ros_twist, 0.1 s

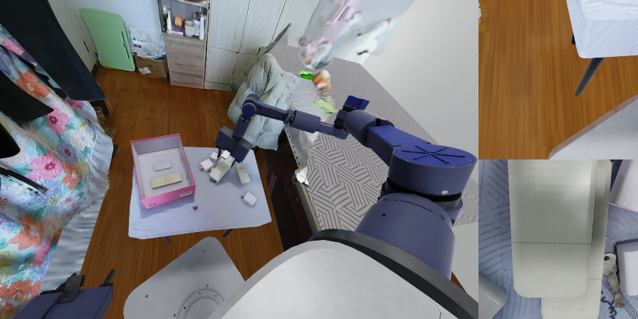R 489 -395 102, -4 17 -98, 94 35 2, 74. L 345 160 116, 54 -34 -77, -53 -85 1, 82. Base. Head -40 62. Camera 205 -47 745, 31 -51 -80, -59 -76 25

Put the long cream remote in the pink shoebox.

right_twist: {linear: {x: -0.003, y: 0.004, z: -0.054}, angular: {x: 0.00, y: 0.00, z: 0.00}}
right_gripper: {position: 0.075}
left_twist: {linear: {x: 0.000, y: 0.000, z: 0.000}, angular: {x: 0.00, y: 0.00, z: 0.00}}
left_gripper: {position: 0.082}
cmd_vel: {linear: {x: 0.000, y: 0.000}, angular: {z: 0.00}}
head: {pan: 0.00, tilt: 0.00}
